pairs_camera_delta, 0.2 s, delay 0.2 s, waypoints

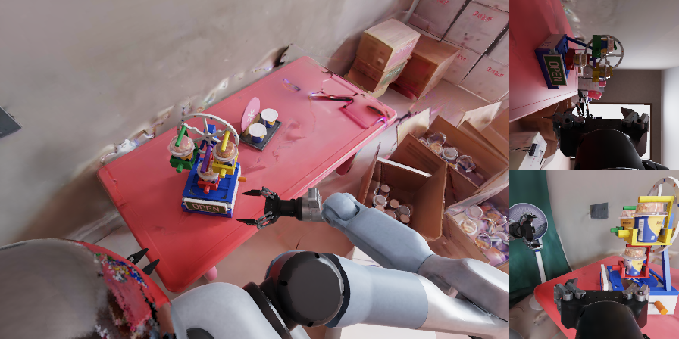R -44 115 830, -97 0 24, 14 -82 56, 89. L -252 212 664, 70 -60 40, 0 -55 -83, 90. Camera 883, 0 -55 -83

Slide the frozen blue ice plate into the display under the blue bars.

R: position x=+5 y=+0 z=-10 rotation rx=+0.4 ry=-0.1 rz=+0.1 grip=+1 | L: position x=-1 y=+0 z=+1 rotation rx=+0.0 ry=-0.5 rz=-0.2
